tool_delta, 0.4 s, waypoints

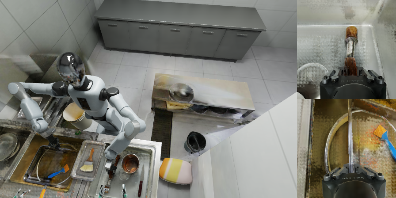R -817 1341 311, 23 86 -45, -13 -43 -89, 13. L -329 1409 109, -14 88 -46, -98 -6 19, 33. Camera 1266, 0 84 54, 100 0 0

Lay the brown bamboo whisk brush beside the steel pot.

R499495498501500500527 L497499499500499501529
